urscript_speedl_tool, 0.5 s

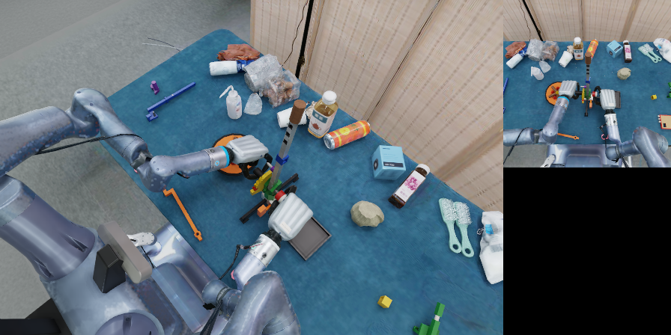R 83 758 301, -19 61 77, 67 -49 56, 30, tips -8 95 117, -22 122 143, -24 79 88, -41 80 80, -57 82 66. L 24 760 375, 36 86 -36, 76 -4 64, 21, tips 0 98 118, 19 117 147, 19 78 80, 37 82 73, 54 83 64. Camera 850, 0 89 46, 100 0 0

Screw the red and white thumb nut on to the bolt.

speedl(in_tool([0.004, 0.003, 0.004, 0.19, -0.03, 0.16]), a=5) # right
rq_move(255) # right
set_thumb([0.000, 0.000, 0.000]) # right
set_index([0.000, 0.000, 0.000]) # right
set_middle([0.000, 0.000, 0.000]) # right
set_ring([0.000, 0.000, 0.000]) # right
set_little([0.000, 0.000, 0.000]) # right
speedl(in_tool([0.002, 0.001, -0.001, 0.00, 0.00, 0.00]), a=5) # left
rq_move(255) # left
set_thumb([0.000, 0.000, 0.000]) # left
set_index([0.000, 0.000, 0.000]) # left
set_middle([0.000, 0.000, 0.000]) # left
set_ring([0.000, 0.000, 0.000]) # left
set_little([0.000, 0.000, 0.000]) # left
